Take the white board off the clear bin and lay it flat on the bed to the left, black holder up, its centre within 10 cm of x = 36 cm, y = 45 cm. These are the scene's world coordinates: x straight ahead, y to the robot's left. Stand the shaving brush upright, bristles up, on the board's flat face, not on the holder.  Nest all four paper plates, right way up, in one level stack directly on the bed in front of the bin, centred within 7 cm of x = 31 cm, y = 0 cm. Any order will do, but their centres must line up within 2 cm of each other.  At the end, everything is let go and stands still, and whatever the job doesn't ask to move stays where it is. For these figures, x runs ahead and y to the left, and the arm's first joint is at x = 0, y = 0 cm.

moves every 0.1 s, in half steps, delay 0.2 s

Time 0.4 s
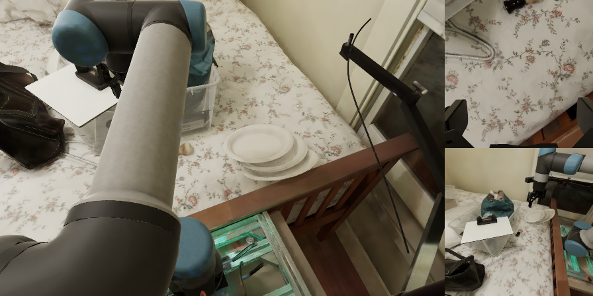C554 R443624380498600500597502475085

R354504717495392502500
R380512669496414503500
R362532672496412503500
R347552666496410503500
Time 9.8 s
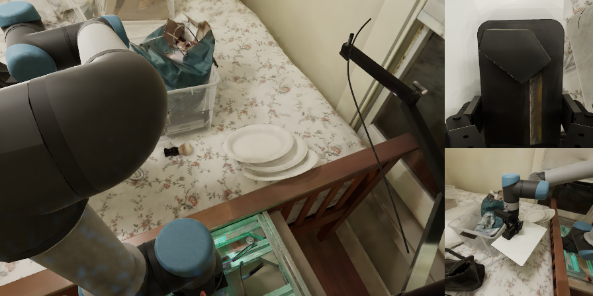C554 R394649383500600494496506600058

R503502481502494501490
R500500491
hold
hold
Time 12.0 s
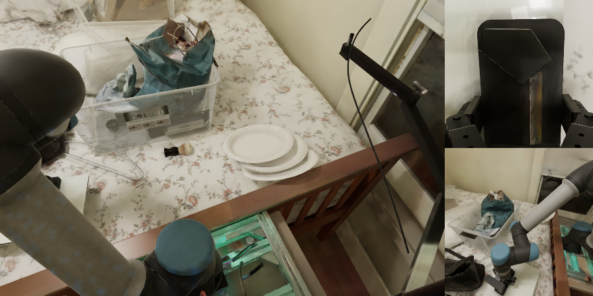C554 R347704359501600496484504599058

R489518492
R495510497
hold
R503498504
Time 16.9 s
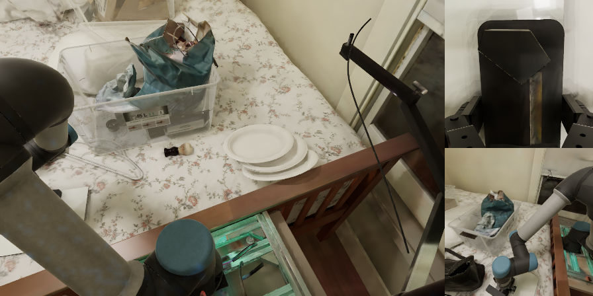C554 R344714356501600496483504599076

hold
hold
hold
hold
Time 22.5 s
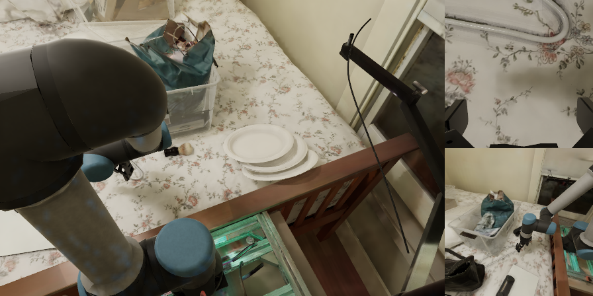C554 R409700369496600501598504480085

R506502497
R505502498
R504502497
hold
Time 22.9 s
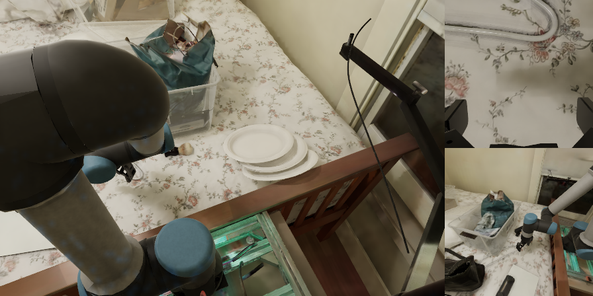C554 R411700369496600501597504474085

hold
hold
hold
R502500505500502500500
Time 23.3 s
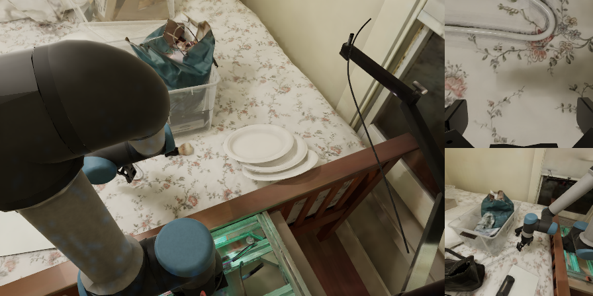C554 R411701369496600501596504474085

R511500517502514501500
R526502536502534501500
R544502559501556503500
R563506578501578503500
R583508596500598504500
R599508608500612504500
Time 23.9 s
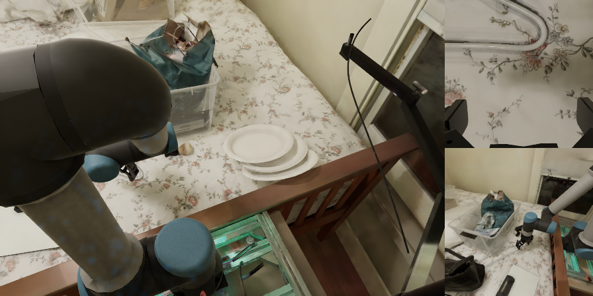C554 R414701372496600502593505462085

R616510615500624504500
R628510617500630504500
R636510612502632505500
R640512603501628507500
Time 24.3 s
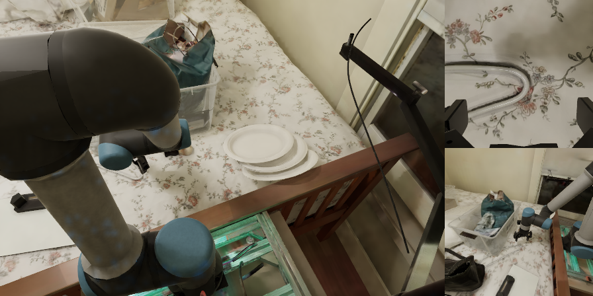C554 R425701384496600504567506426085

R635512591502620505500
R625510577502606505500
R607508563500588504500
R581506544500566504500
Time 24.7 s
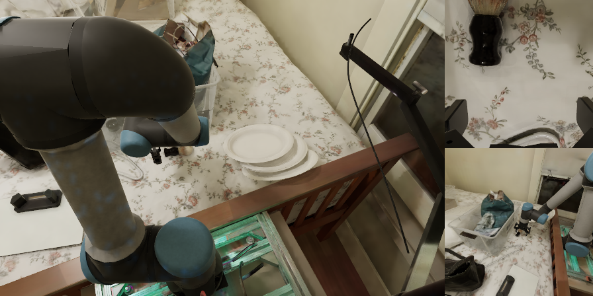C554 R441703397496600507520508402085

R552506530501542503500
R531504518501524503500
R514504512500512500500
R507502508500506500500
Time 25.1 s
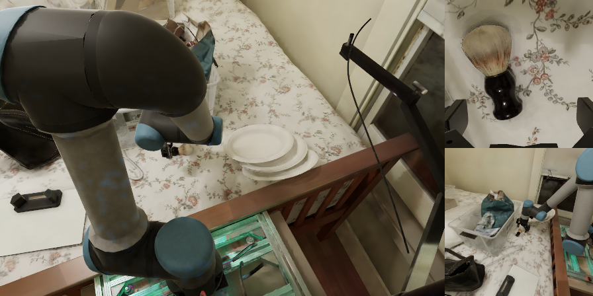C554 R452703402497600508490508401085

R502502505
R502502505
hold
hold
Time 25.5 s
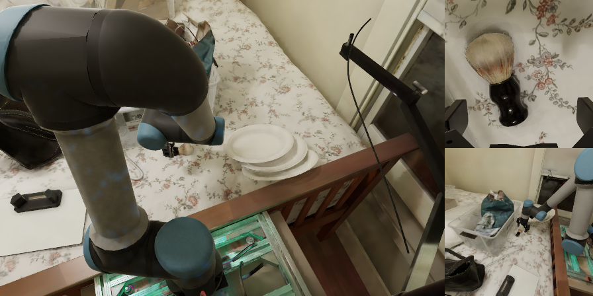C554 R453703403497600509486508401085

hold
hold
hold
hold
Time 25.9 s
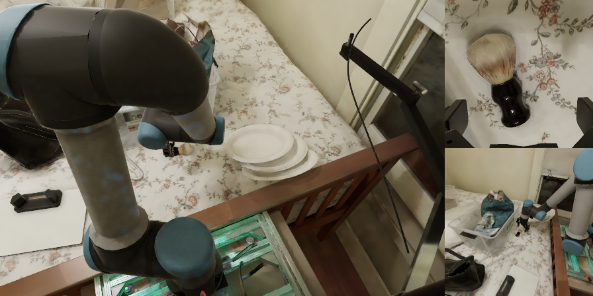C554 R453704404497600509486508401085

R496508503502490501489
R495516509503482499489
R493524514504472500479
R491528518504468500479
R489532521505464498476
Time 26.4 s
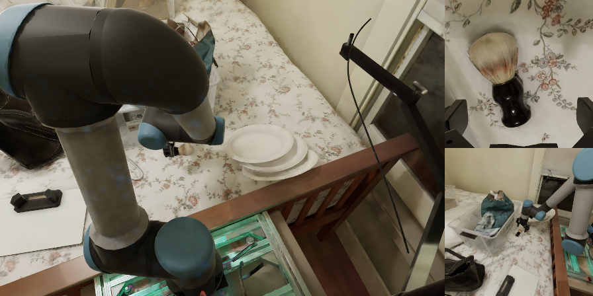C554 R453704404497600509489509401081

R487532520505462498479
R487534520505466498479
R488536519504468500482
R490538515503476499490
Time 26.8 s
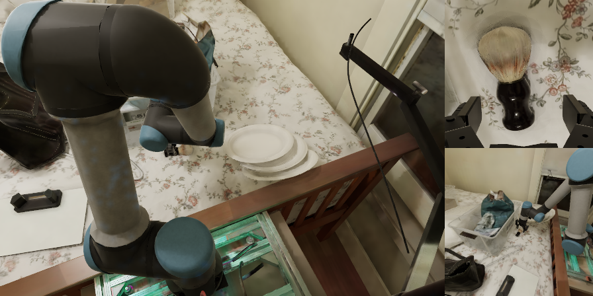C554 R452708407496599511503511401060

R492538511503484499493
R493538510502490501500
R495538506
R495536506
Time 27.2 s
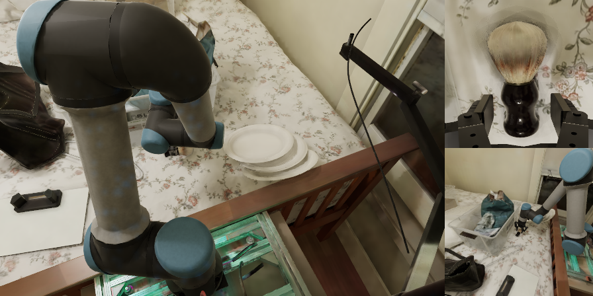C554 R451713408496599511513512402046

R495532504
R496528503
R496524503
R496516503
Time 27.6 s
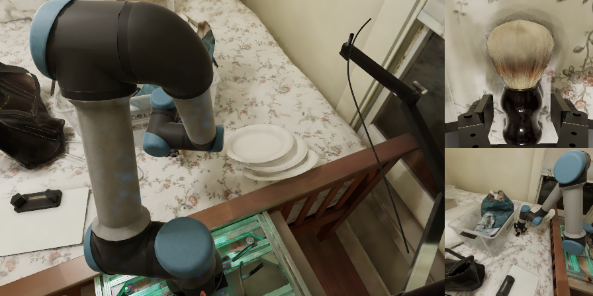C554 R451717409495599512515512402046

R497510501
R496506500500500500460
R496502500500500500460
R496500500500500500460
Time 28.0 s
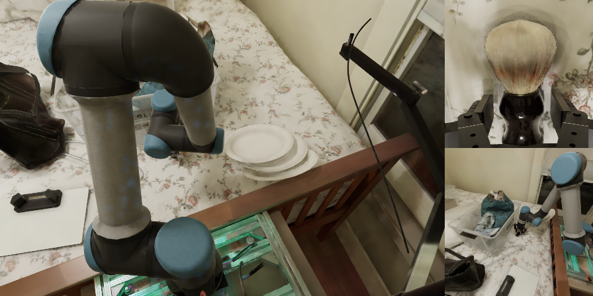C554 R451719410495599512515512402046

hold
R498500499500498500465
R498496499500498500465
R498496499500498500465
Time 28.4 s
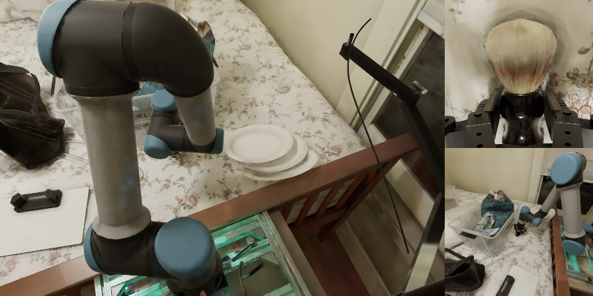C554 R451719410495599512515512402035

R498496499
R498496499
R498496499
hold
R500488496
R502482492
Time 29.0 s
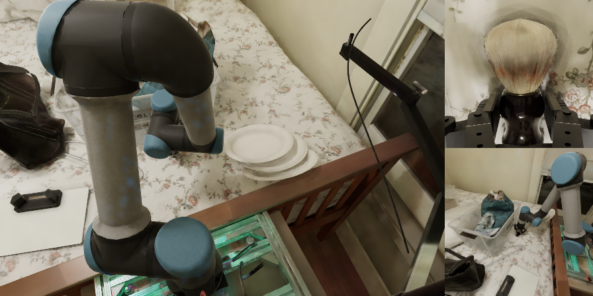C554 R451719409495599512515512402035

R505476487
R507472483
R508470481
R508468481
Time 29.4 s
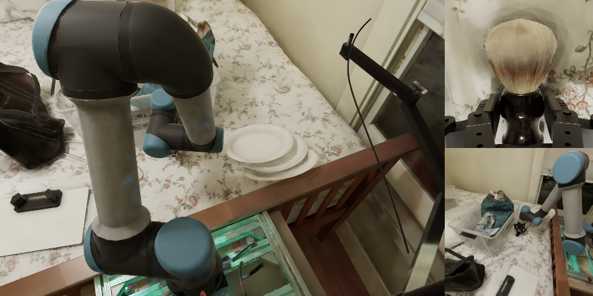C554 R451717409495599512516513402035

R508468480
R508468480
R508468480
R508468480
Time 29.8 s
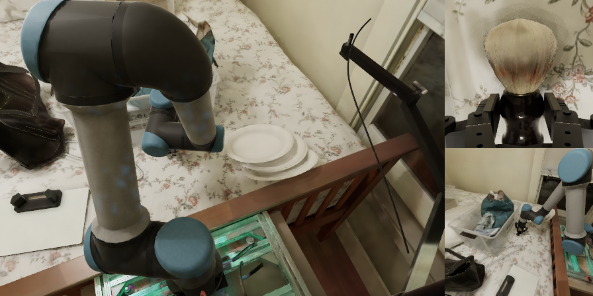C554 R452713407495599512516513402035

R507476483
R505484487
R505492491
R503498495
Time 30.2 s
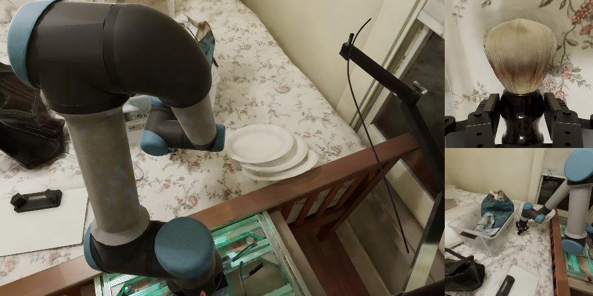C554 R452709405495599512516513402035

R502500496
hold
hold
hold
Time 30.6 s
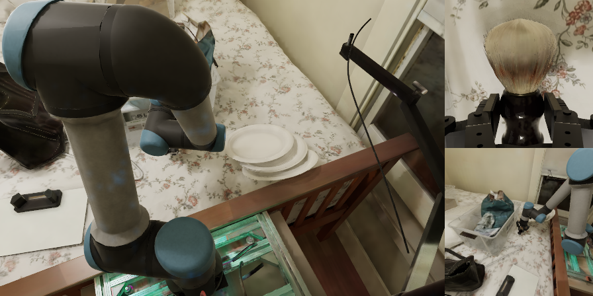C554 R453708404495599512516512402035

hold
R484496492498500499490
R446480465493500496490
R399458426485498490490
R357434385479496484490
R341418351477494479490
R349412340481494476490
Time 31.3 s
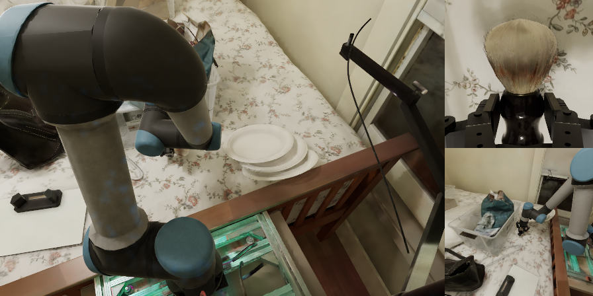C554 R447706400496600509516509402035

R380424358484494478490
R422444398490496484490
R454464437496496491490
R476480469498498495490
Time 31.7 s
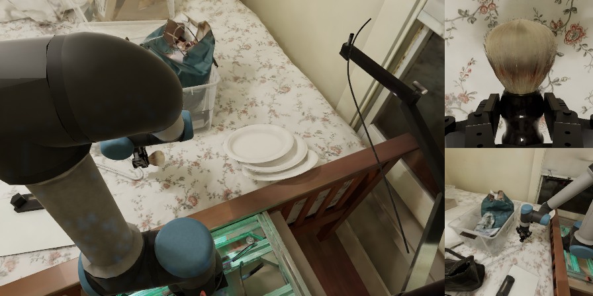C554 R428696381506600499518498402035

R489488487
R493492496
R496494500
R496496503
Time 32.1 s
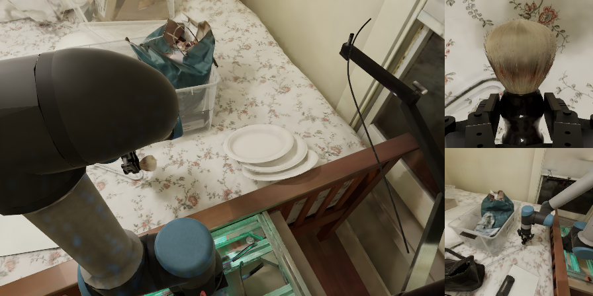C554 R426694377508600498519496402035

R498498504
hold
hold
hold
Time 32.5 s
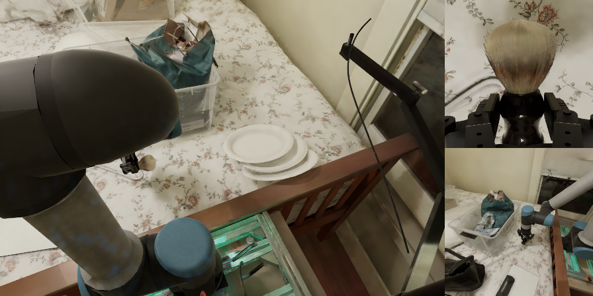C554 R425694377508600498519497402035

R498502499
R494506495497500494490
R483510489490500485490
R472516481483502476490
R459520471478502464490
R445524462478500452490
R431524455480498440490
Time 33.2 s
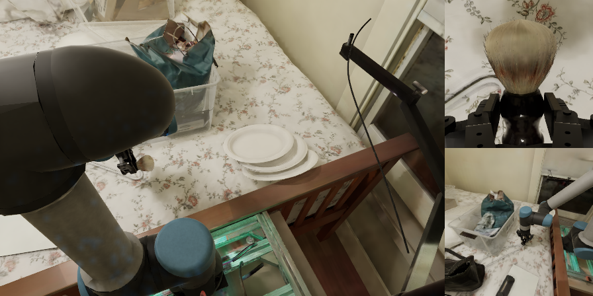C554 R423694376513599495519493402035

R421522447483494428490
R409516441490488420490
R397512437499480411490
R385506431510472408490
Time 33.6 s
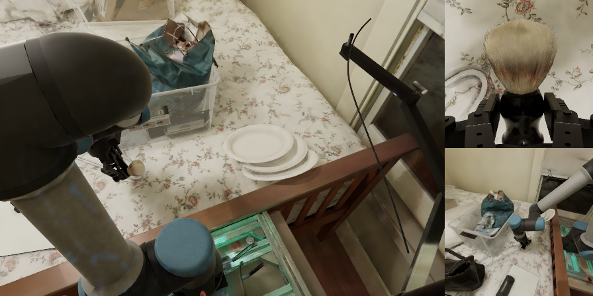C554 R416697371535593487516480403035

R373502427521464407490
R360498422534456409490
R350496417542446416490
R343496408549440424490
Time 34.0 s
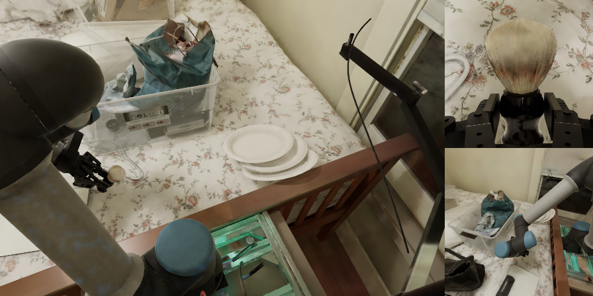C554 R402698363567574493517476404035

R339498402551434432490
R340500396553430442490
R345504394550430452490
R357508393545432462490
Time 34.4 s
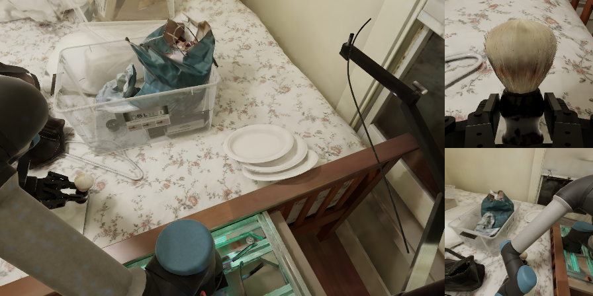C554 R384697353586546523533486407035

R376512401540440471490
R399512413531450480490
R427512432523462487490
R453510455514476491490
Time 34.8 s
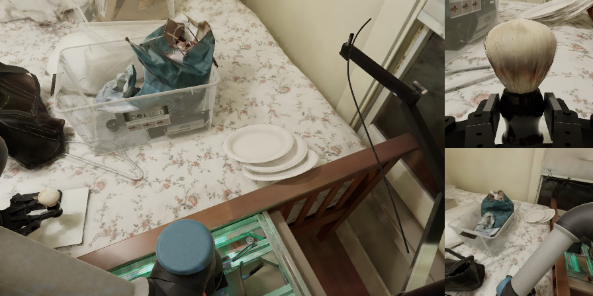C554 R366697341581524553556496417035

R475508474507486495490
R489506487505492496490
R497506494
R499506497
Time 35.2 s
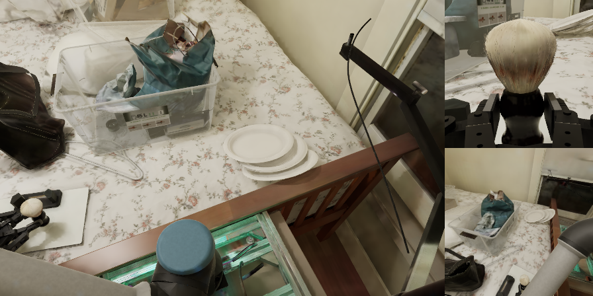C554 R359698335575517564565499424035

R501506498
R503504499
R503504499
hold
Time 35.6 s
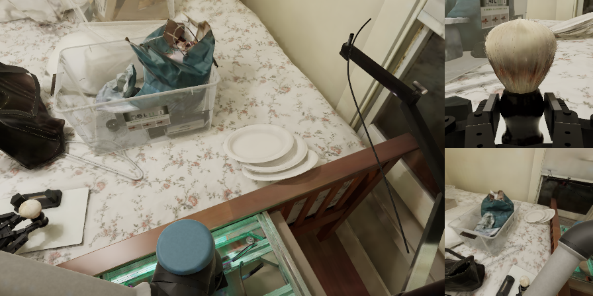C554 R359698335574515566566499425035

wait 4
R500506500
R500510500
R500514500
R501518498498500499490
R500514500
R500514500
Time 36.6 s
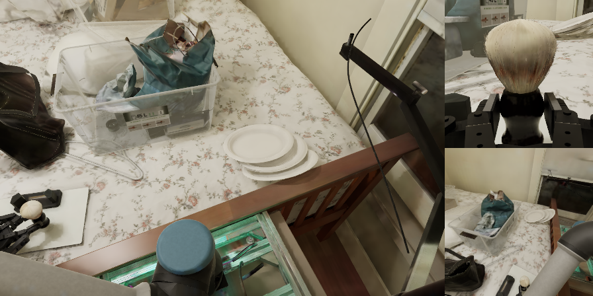C554 R359699334574515566567499425035

R498514499
R498514499
R498514499
R498512499
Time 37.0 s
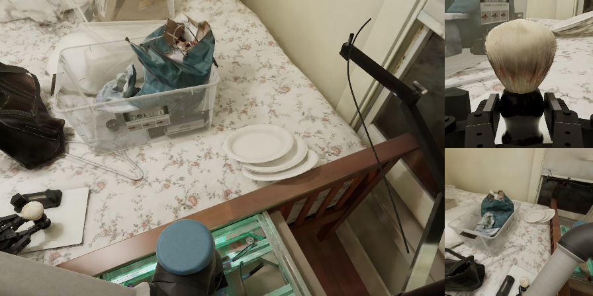C554 R359701334574515566567498425035

R498510499
R498508499
R498508499
R498508499
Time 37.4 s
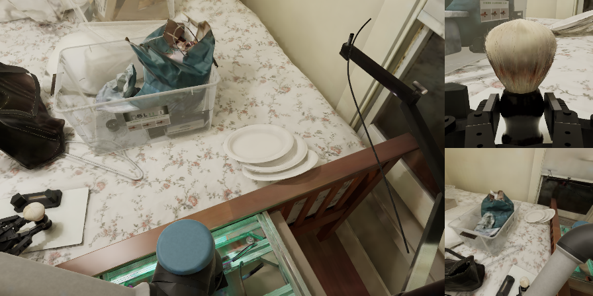C554 R359703334574515566567498425035

R498508499
R498510499
R496508498
R496508498
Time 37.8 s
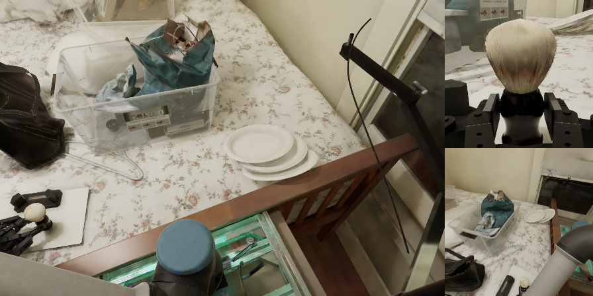C554 R359703334574515566567498425035

R496508500
R496508500
R497506501
R497506501
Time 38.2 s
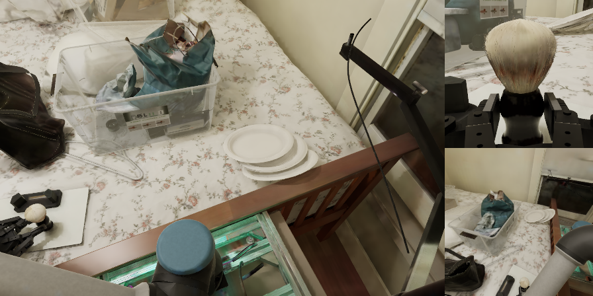C554 R359704334574515566567498425035

R497506501
R497506501
R497506501
R497504501
